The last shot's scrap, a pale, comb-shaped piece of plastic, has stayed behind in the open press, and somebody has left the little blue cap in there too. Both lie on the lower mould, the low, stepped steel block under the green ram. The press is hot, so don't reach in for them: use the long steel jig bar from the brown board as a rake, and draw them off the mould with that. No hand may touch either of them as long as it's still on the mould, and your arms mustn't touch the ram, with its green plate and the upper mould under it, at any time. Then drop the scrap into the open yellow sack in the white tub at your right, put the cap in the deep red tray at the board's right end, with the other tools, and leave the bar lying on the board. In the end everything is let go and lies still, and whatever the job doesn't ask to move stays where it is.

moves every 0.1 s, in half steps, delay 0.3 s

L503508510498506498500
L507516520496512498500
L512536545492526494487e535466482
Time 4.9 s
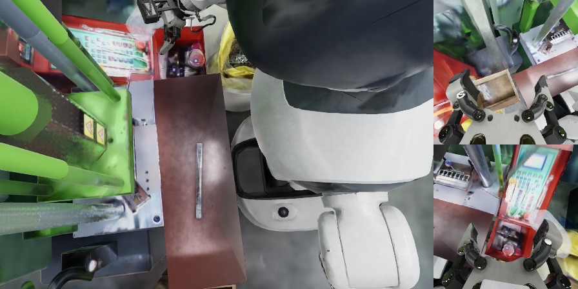C579 R449700364427560467460501592121e569687369 L468662169422559523529501596121e577669183

L517552565489538489487e541452474
L524568575485544483482
L524566577487546485489
L524564579487548487484e508454468
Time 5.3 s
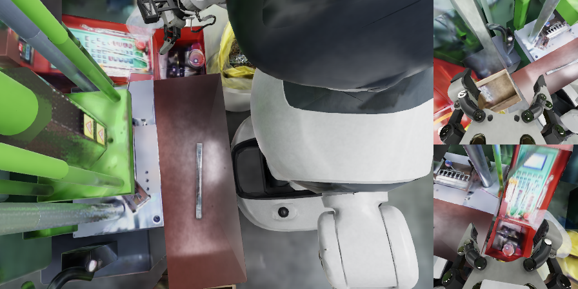C579 R449700364427560467460501592121e569687369 L469666175427561530542505591113e580666181

L524564577487546487489e502448462
L528568578485546485483
L526566579487548485488
L524562579487548487484
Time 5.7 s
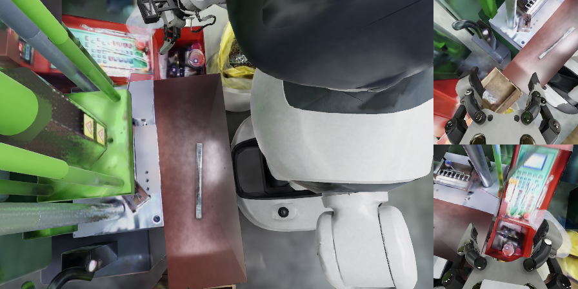C579 R449700364427560467460501592121e569687369 L473679191445571545569509571093e582658176

L522562575485546489489e451416441
L528566576483548485484
L532566576485548485489
L524572577487546487485
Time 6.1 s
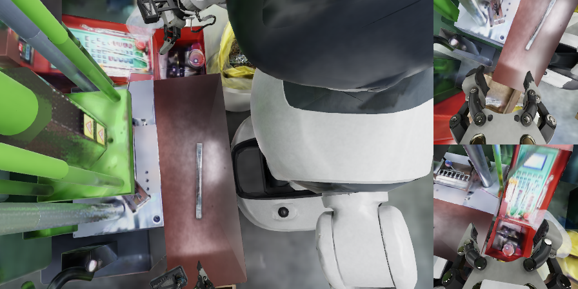C579 R449700364427560467460501592121e569687369 L477692207468579552590508544074e576649168

L522580581487544489490e402510495
L512590575488532493492e423546512
L506598572494520496500e445572527
L503572554500508498500
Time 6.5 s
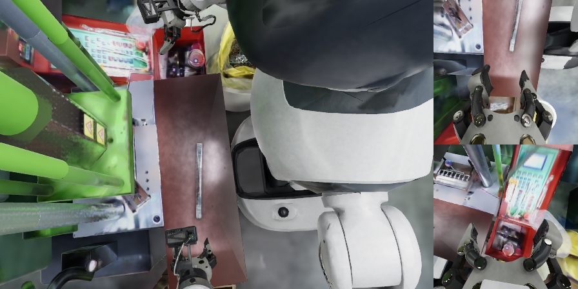C579 R449700364427560467460501592121e569687369 L482704221489586550599503516058e564640161

L500542530
L501520512
L504508506e492494498
Le492490496
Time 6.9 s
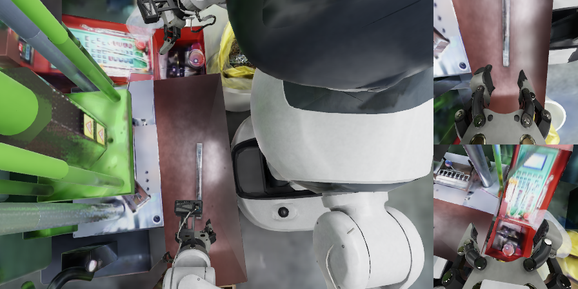C579 R449700364427560467460501592121e569687369 L484722234499588547600501501050e553650165

hold
hold
hold
hold
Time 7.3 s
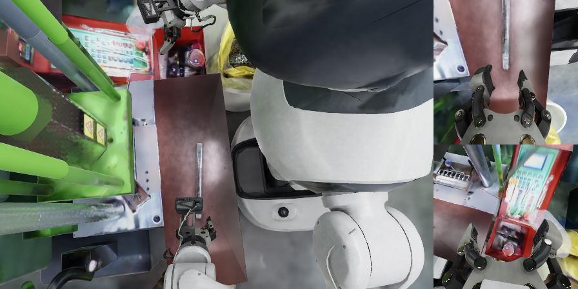C579 R449700364427560467460501592121e569687369 L484723235499588547600500501050e552651166

hold
L500512506500500500494
L499526514500500500494
L501536526502502498488
L503542528502502498491e478514509
L503532522500500498492e476498501
L501522510
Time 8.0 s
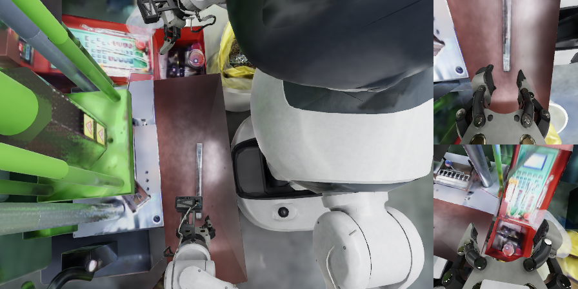C579 R449700364427560467460501592121e569687369 L484727236499589546600501501044e551653167

L500510504500500500463
L500502504502500500465
L500500502500500500478
L500500502500500500482
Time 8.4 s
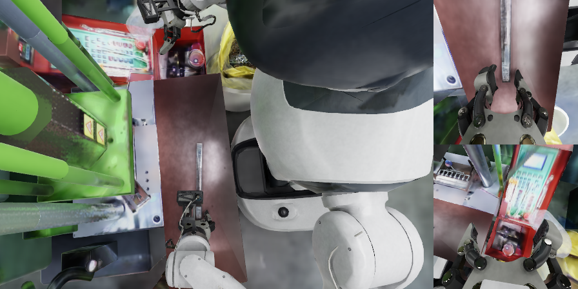C579 R449700364427560467460501592121e569687369 L484733240500589546600500501029e548655168

L500500502500500500482
L500500502500500500482
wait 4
L508492500498494492490
L512486503495490484490
L514478503493486476490
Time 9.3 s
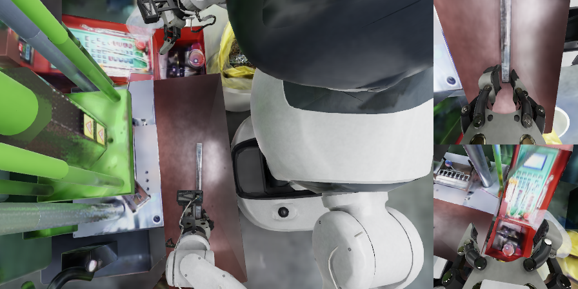C579 R449700364427560467460501592121e569687369 L484733240500588547600500501018e548655168

L514472503491482472490e464482496
L516470503491482472490e464482496
L516470501489482471490
L516474503491482472490
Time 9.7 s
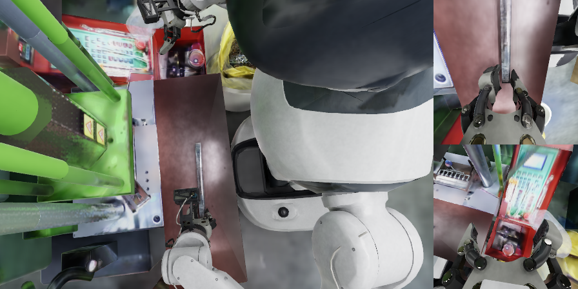C579 R449700364427560467460501592121e569687369 L487730240509590543598485511018e545654168

L514474507493480474490
L514478509497476474490
L513482511501476474490e484480495
L513486511503474476490e486476491
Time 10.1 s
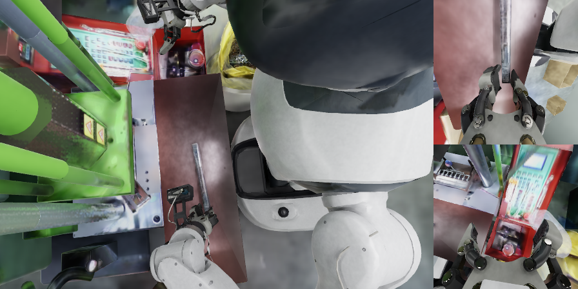C579 R449700364427560467460501592121e569687369 L492725241523589540590465526018e539652168

L512486507503474476490
L514486509503472476490
L513488511503472476490
L511488513507472478490
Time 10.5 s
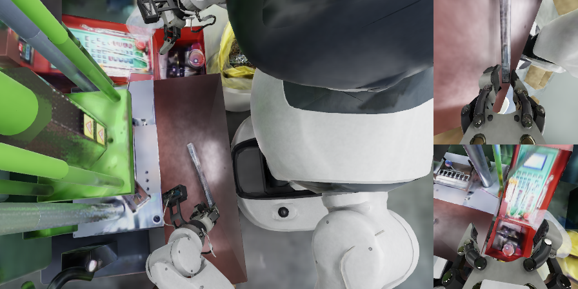C579 R449700364427560467460501592121e569687369 L495722243532583545575449541018e536650168

L507488514509470478490e507484490
L505488516509470478490e507482490
L505488516509472480490
L505488518509470480490
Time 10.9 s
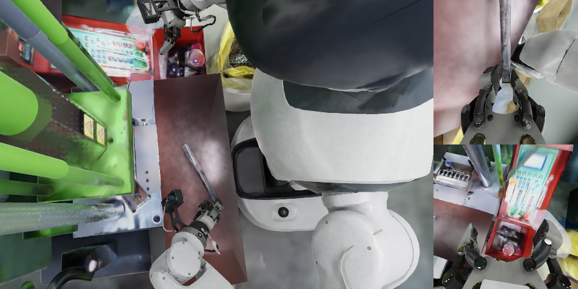C579 R449700364427560467460501592121e569687369 L499719246535575556555435552018e538649167

L505488520511470479490
L499486522513470481490
L493484524513468483490
L485480525515468485490
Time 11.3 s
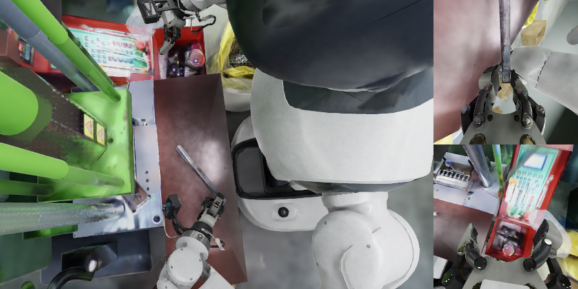C579 R449700364427560467460501592121e569687369 L501717251533565568533424557018e540647165

L483476527517470487490
L478474529519470489490
L474472531521470489490
L474472531521470489490
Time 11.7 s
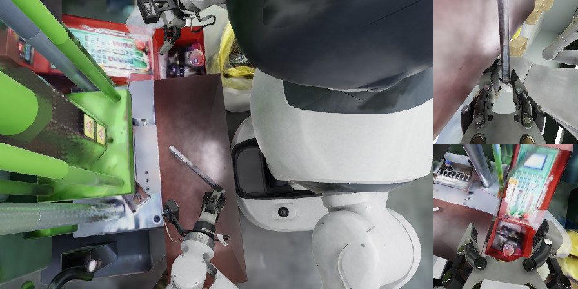C579 R449700364427560467460501592121e569687369 L500714255525556579512417554018e543647164

L474472531519470489490
L476472531519470489490
L476470531521470489490
L476470531521470489490
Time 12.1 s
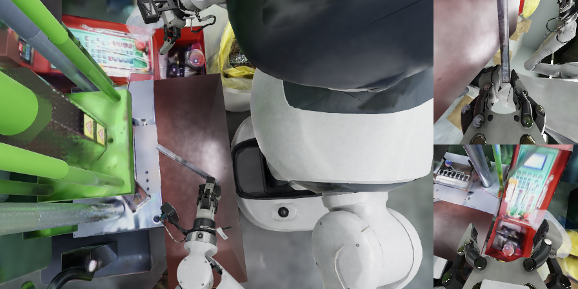C579 R449700364427560467460501592121e569687369 L494709263509541591491409541018e546647164

L476472531519470489490
L470474537518468491490
L466478542516468495490e519532515
L459486550512466499490e519544523
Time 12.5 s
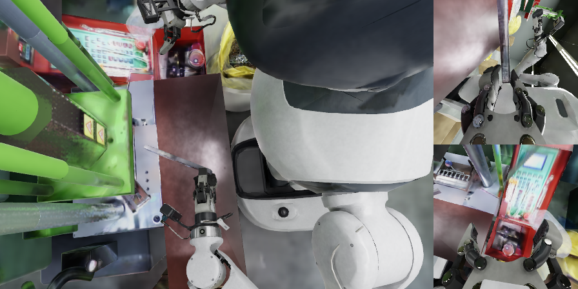C579 R449700364427560467460501592121e569687369 L490704268493530595477407527018e549648164

L455492552510464503490
L474492533506480502490
L478494529504484502490
L470500529502480504490
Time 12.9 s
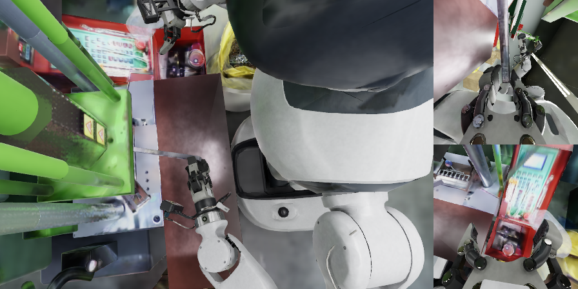C579 R449700364427560467460501592121e569687369 L481702277468521592467406510018e552655167

L474498533504482504490
L479498527502486504490
L487496513502492502490
L489496511502492502490
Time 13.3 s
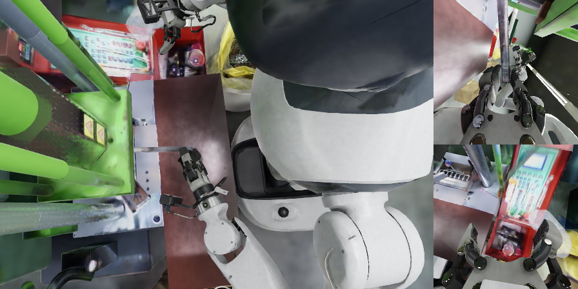C579 R449700364427560467460501592121e569687369 L476703283456519588468406505018e553661171

L487498511502490502490
L489496513502492502490
L489498509500494502490
L490496507500494504490
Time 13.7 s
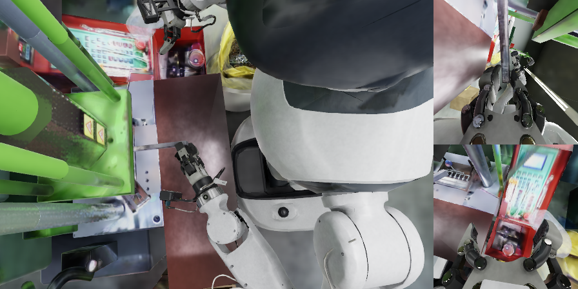C579 R449700364427560467460501592121e569687369 L473703286449519584468405502018e553665174

L490496507502496504490
L490496507502496502490
L490496507502494502490
L492494506
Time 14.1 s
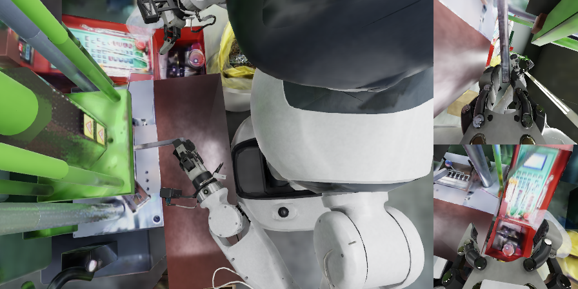C579 R449700364427560467460501592121e569687369 L471704288445518581469405501018e553668177

L498494502
L498494500
L496494500
L496494500
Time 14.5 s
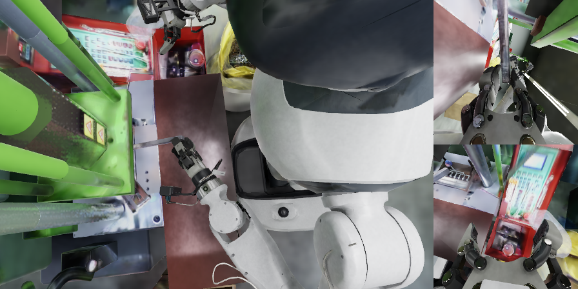C579 R449700364427560467460501592121e569687369 L470704290443518580469405499018e553669178

L496494500
L496494500
L498496500
L498496500
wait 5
L484502495498498500490
L468504492496494500490
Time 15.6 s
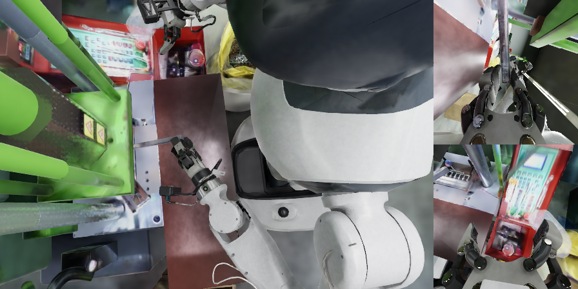C579 R449700364427560467460501592121e569687369 L470704290442517580470405499018e553669179

L452506492496494498490
L450506495498496496490
L460512496500498492490
L474518497503500486490
L504514500501502490490
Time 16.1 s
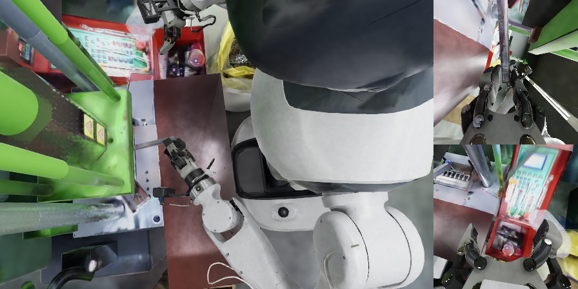C579 R449700364427560467460501592121e569687369 L463704289440519578469405500018e550671180

L526504505
L546504510500504498490
L553502515500506496490
L552508511e530498496
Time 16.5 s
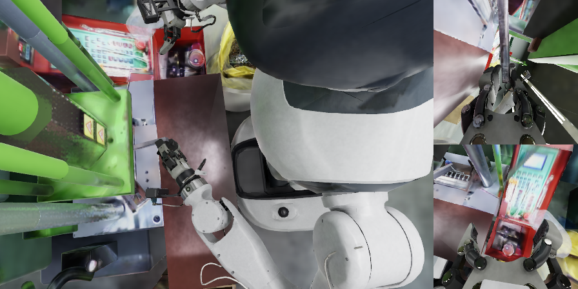C579 R449700364427560467460501592121e569687369 L460705289441521578464407499018e548672181

L550510509500504498490e532500498
L538518502500504498490
L526524495498504498490
L534522498498504498490
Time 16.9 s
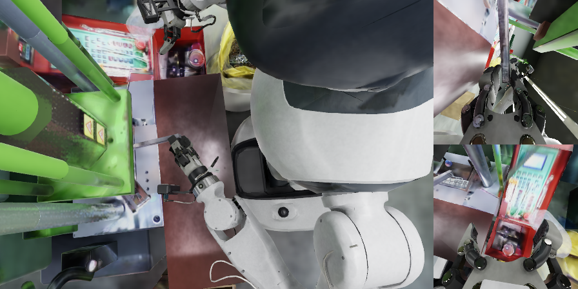C579 R449700364427560467460501592121e569687369 L469705291443521580464407499018e552671180

L542514504
L542508508500504496490
L534512504
L528518501
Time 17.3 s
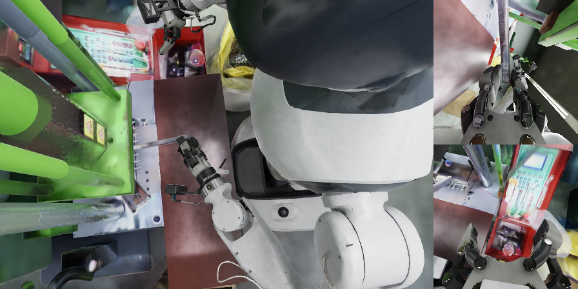C579 R449700364427560467460501592121e569687369 L475707291445521581464407500018e555670179

L524520501498504498490
L520518499
L516520497
L514522497
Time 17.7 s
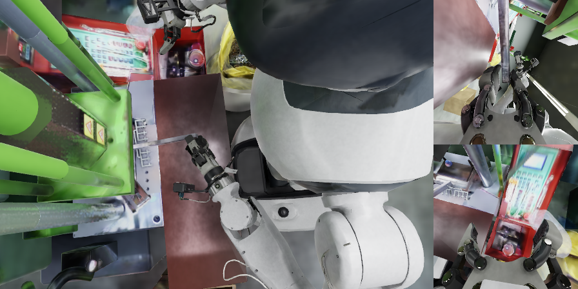C579 R449700364427560467460501592121e569687369 L480708292446521582464407500018e558669179

L514524497
L514526497
L514528497498504496490
L514524497498504496490
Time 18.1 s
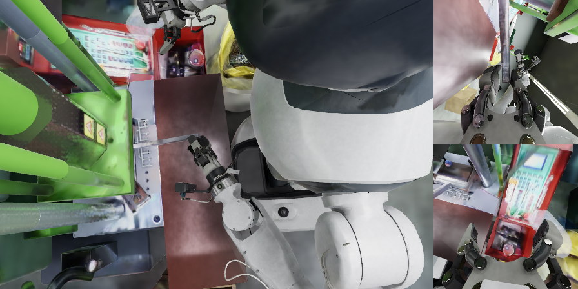C579 R449700364427560467460501592121e569687369 L481709292447520582465406500018e558669178

L510520499496500494490
L508516498496500496490
L508514498
L508514498
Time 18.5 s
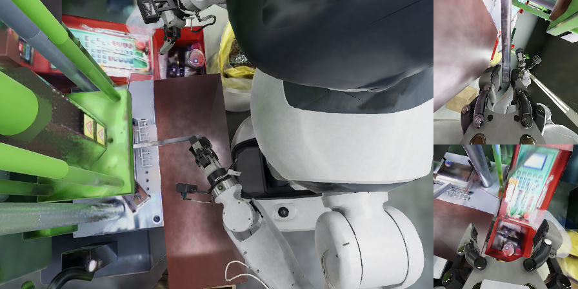C579 R449700364427560467460501592121e569687369 L482710292448520583465406500018e558669178

L508514498
L508514498
L506510498
L502506498
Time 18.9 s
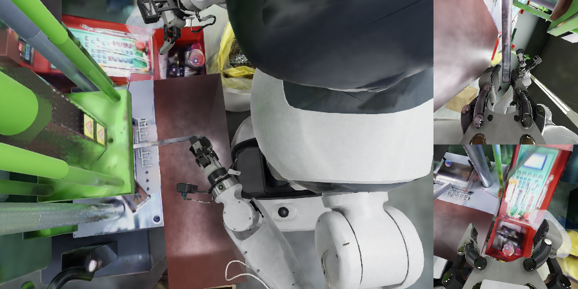C579 R449700364427560467460501592121e569687369 L482711292448520583465407501018e558669178

hold
hold
hold
L502502500
